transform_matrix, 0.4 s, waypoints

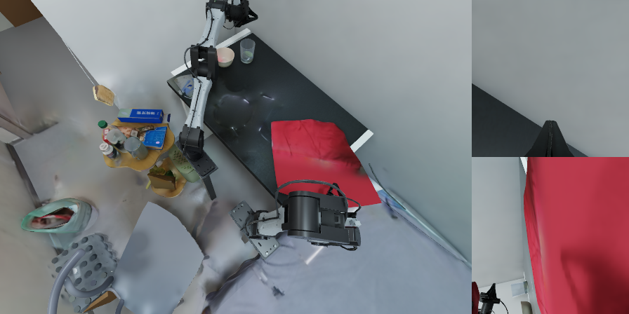R 299 -271 36, 83 48 -29, -26 -14 -96, 98. L 580 508 187, 89 -25 -39, 18 -58 79, 0. Camera -103 -214 846, 25 31 -92, 78 -62 0
right matrix: 0.503 -0.257 0.825 0.299 -0.864 -0.136 0.484 -0.271 -0.012 -0.957 -0.291 0.036; gripper: 0.098
left matrix: 0.426 0.183 0.886 0.580 0.774 -0.580 -0.253 0.508 0.467 0.794 -0.389 0.187; gripper: 0.000

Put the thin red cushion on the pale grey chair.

right matrix: 0.507 -0.250 0.825 0.300 -0.862 -0.132 0.490 -0.270 -0.014 -0.959 -0.282 0.038
left matrix: 0.427 0.182 0.886 0.580 0.774 -0.580 -0.254 0.507 0.468 0.794 -0.388 0.187
